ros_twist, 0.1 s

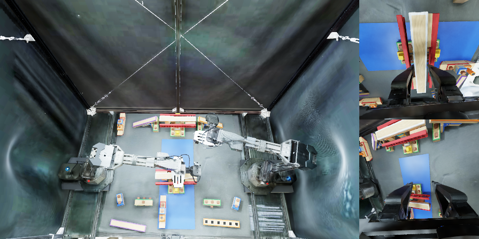R 138 -117 213, 26 32 -91, -8 -93 -35, 45. L -23 3 120, 0 0 -100, -100 -3 0, 31. Camera -248 -11 1233, 45 0 -89, 1 -100 1

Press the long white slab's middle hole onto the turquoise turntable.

right_twist: {linear: {x: 0.000, y: 0.000, z: 0.000}, angular: {x: 0.00, y: 0.00, z: 0.00}}
right_gripper: {position: 0.045}
left_twist: {linear: {x: 0.000, y: 0.000, z: 0.000}, angular: {x: 0.00, y: 0.00, z: 0.00}}
left_gripper: {position: 0.000}
